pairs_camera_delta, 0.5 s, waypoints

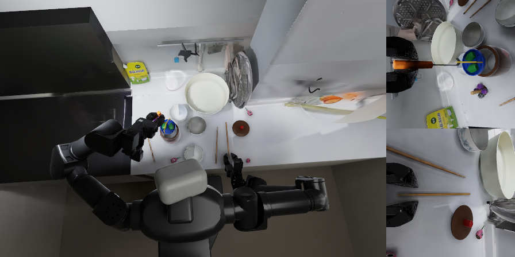R 221 160 1204, -3 -54 84, 100 -4 0, 25. L -156 -62 921, 27 -43 86, -93 -34 12, 16. Camera 1219, -1 -29 -96

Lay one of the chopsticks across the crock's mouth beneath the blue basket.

R: position x=+0 y=-9 z=+11 rotation rx=+0.6 ry=-0.2 rz=+0.2 grip=-25 | L: position x=+4 y=+6 z=+1 rotation rx=-0.1 ry=-1.6 rz=-5.4 grip=-16
